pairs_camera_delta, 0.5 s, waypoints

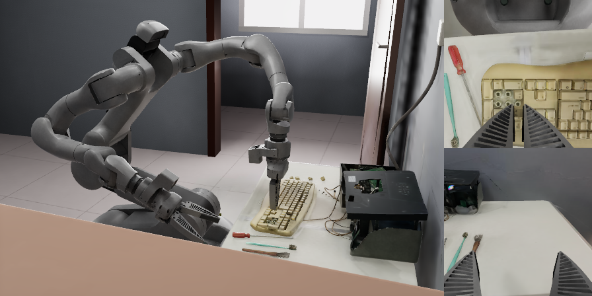R -39 237 1386, 85 50 -14, -34 32 -89, 119. L 180 195 1659, -1 94 34, 35 -32 88, 12. Base. Camera 831, 0 -94 -34

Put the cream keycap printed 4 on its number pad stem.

R: position x=+0 y=+0 z=+0 rotation rx=+0.1 ry=-0.2 rz=+0.4 | L: position x=+2 y=+6 z=+0 rotation rx=-0.2 ry=+0.0 rz=-0.3 grip=-6 | base forward=+0 left=+0 turn_left=-0.1
